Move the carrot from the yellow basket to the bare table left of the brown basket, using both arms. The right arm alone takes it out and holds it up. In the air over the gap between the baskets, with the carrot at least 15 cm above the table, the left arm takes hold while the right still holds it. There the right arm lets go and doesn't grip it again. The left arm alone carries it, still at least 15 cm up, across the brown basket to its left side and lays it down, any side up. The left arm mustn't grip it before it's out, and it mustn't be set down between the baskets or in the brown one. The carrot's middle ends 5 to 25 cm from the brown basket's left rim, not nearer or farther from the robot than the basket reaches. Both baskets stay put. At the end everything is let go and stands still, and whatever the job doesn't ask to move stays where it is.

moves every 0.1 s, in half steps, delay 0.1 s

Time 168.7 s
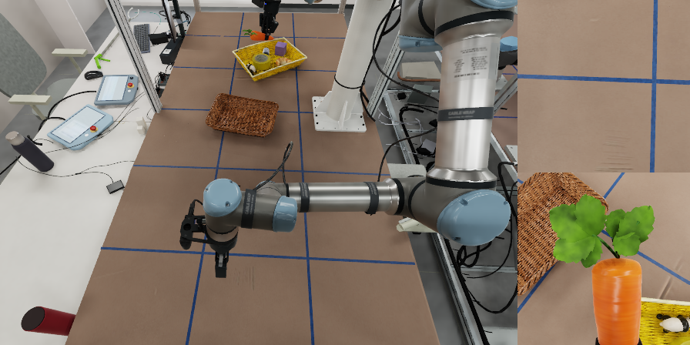C555 R502678586476595481444502583030 L471695311490599492500508600088

R455438422499470510490
R460448433499474508490
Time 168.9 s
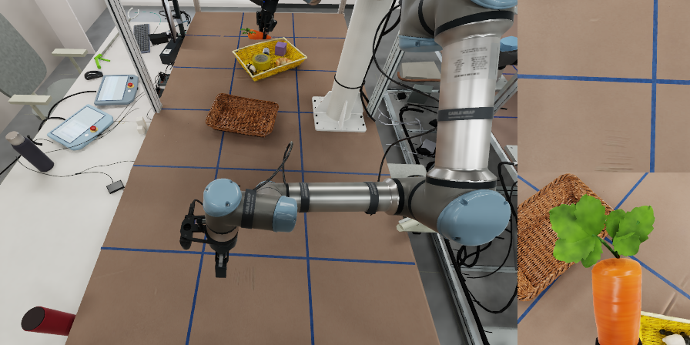C555 R500674580476595479439502579030 L471695311490599492500508600088

R472464454501482506490
R481478472500490504490
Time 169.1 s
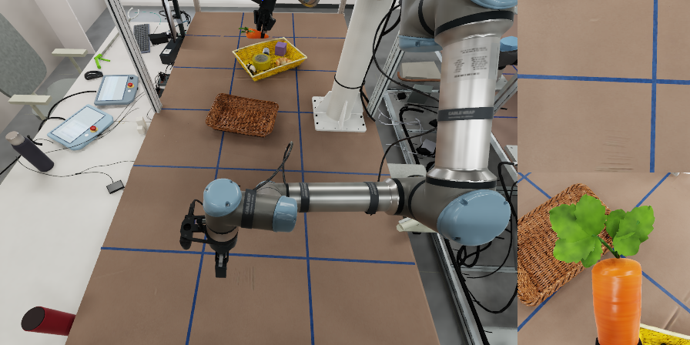C555 R498671577475594478436501576030 L471695311490599492500508600088

R489488485
R493494493
